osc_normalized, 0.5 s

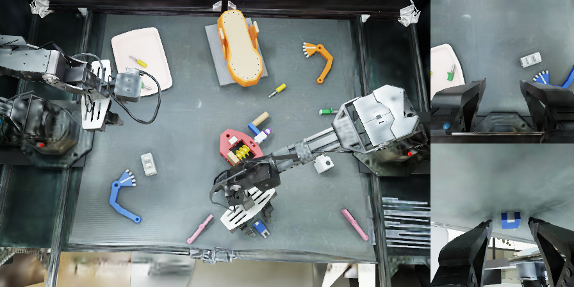R -243 -104 13, -38 -33 -86, 64 -77 1, 44. L 3 241 199, 0 -32 -95, -100 1 0, 45. Camera -284 22 937, 28 0 -96, 2 -100 1

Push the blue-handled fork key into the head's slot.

[-0.001, 0.000, 0.000, -0.002, -0.001, 0.004, 1.00, 0.000, 0.000, 0.000, 0.000, 0.000, 0.000, -0.30]
